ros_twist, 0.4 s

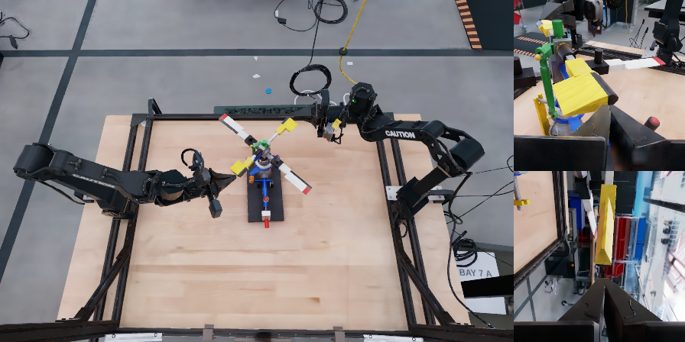R 240 -107 220, 5 100 -8, 1 8 100, 0. L 34 85 216, 38 -88 -28, -92 -38 -3, 0. Camera -300 -2 1023, 40 2 -92, 1 -100 -2

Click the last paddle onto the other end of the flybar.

right_twist: {linear: {x: -0.002, y: 0.002, z: -0.002}, angular: {x: 0.02, y: 0.02, z: 0.01}}
right_gripper: {position: 0.000}
left_twist: {linear: {x: 0.000, y: 0.000, z: 0.000}, angular: {x: 0.00, y: 0.00, z: 0.00}}
left_gripper: {position: 0.000}
